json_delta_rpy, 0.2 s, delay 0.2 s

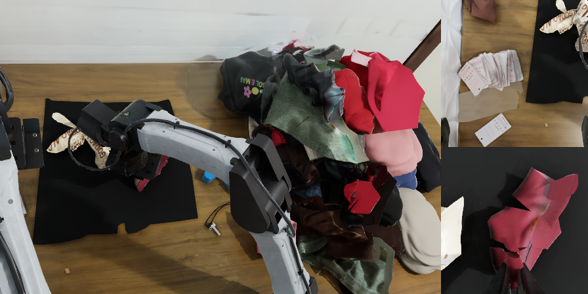R 373 16 62, 27 -27 -93, -50 -86 11, 9. L 278 279 313, 49 0 -87, 1 -100 1, 98. Camera -102 201 872, 49 -38 -78, -28 -92 27

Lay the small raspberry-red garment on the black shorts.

{"right": {"position": {"x": -1.7, "y": 3.9, "z": -3.7}, "rotation": {"roll": -0.3, "pitch": 0.4, "yaw": -0.2}, "grip": 0.00}}
